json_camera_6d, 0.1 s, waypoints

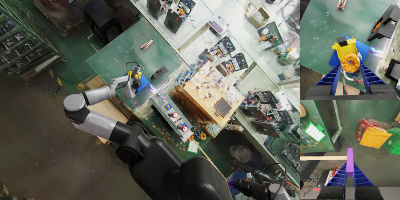R 581 608 865, -37 27 89, 63 78 3, 18. L -120 -157 919, 4 -34 94, 91 40 11, 57. Camera 1058, 16 -10 -98
{"right": {"position": [0.581, 0.608, 0.865], "rotation": [0.687, -0.570, 0.451, 0.628, 0.777, 0.026], "gripper": 0.018}, "left": {"position": [-0.120, -0.157, 0.919], "rotation": [0.416, -0.849, -0.326, 0.909, 0.404, 0.107], "gripper": 0.057}}

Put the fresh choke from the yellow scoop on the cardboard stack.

{"right": {"position": [0.580, 0.607, 0.865], "rotation": [0.685, -0.571, 0.452, 0.630, 0.776, 0.026], "gripper": 0.000}, "left": {"position": [-0.101, -0.148, 0.875], "rotation": [0.549, -0.763, -0.340, 0.829, 0.550, 0.104], "gripper": 0.040}}
